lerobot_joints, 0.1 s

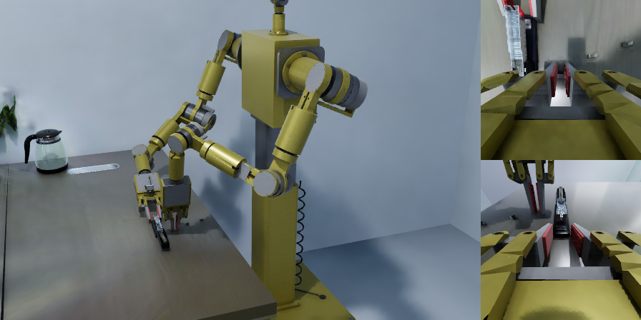R joints -66 91 -134 42 -79 48 -108, 476 34 17, 6 91 -40, 100 -6 0, 28. L joints -114 -90 140 -93 -31 93 37, 428 127 19, -2 -31 -95, -100 4 0, 11. Torso joints 233. Base. Camera 815 1781 872, -33 -88 -34, -94 35 0
{"right_j1.pos": -66.5, "right_j2.pos": 90.7, "right_j3.pos": -134.3, "right_j4.pos": 42.2, "right_j5.pos": -79.0, "right_j6.pos": 47.8, "right_j7.pos": -108.1, "right_grip.pos": 34, "left_j1.pos": -114.0, "left_j2.pos": -89.7, "left_j3.pos": 140.1, "left_j4.pos": -92.7, "left_j5.pos": -30.8, "left_j6.pos": 93.3, "left_j7.pos": 36.8, "left_grip.pos": 13, "t1.pos": 233.4, "forward.pos": 0.0, "left.pos": 0.0, "turn_left.pos": 0.0}

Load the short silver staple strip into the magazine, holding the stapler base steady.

{"right_j1.pos": -66.5, "right_j2.pos": 90.7, "right_j3.pos": -134.3, "right_j4.pos": 42.2, "right_j5.pos": -79.0, "right_j6.pos": 47.8, "right_j7.pos": -108.1, "right_grip.pos": 20, "left_j1.pos": -114.0, "left_j2.pos": -89.7, "left_j3.pos": 140.1, "left_j4.pos": -92.7, "left_j5.pos": -30.9, "left_j6.pos": 93.3, "left_j7.pos": 36.7, "left_grip.pos": 6, "t1.pos": 233.4, "forward.pos": 0.0, "left.pos": 0.0, "turn_left.pos": 0.0}
